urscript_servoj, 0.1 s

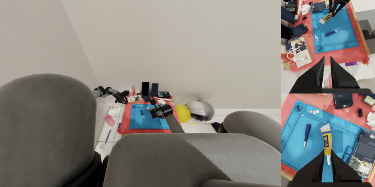R joints 21 11 -24 -127 -13 74 -13, 434 -47 46, 42 25 -87, 42 -91 -5, 18. L joints -33 46 -44 -74 4 -15 -69, 500 184 114, -11 -60 -79, -98 18 -1, 16. Torso joints 256. Base. Camera 64 61 667, 71 0 -71, 0 -100 0
servoj([0.3696, 0.1975, -0.4110, -2.2230, -0.2329, 1.2995, -0.2210]) # right
rq_move(203) # right
servoj([-0.5841, 0.8059, -0.7600, -1.2871, 0.0784, -0.2565, -1.2088]) # left
rq_move(209) # left
set_torso([0.256])
set_base([0.000, 0.000, 0.0000])

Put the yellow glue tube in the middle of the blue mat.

servoj([0.3723, 0.2252, -0.4243, -2.2393, -0.2277, 1.2953, -0.2335]) # right
rq_move(222) # right
rq_move(210) # left
set_base([0.000, 0.000, -0.0005])
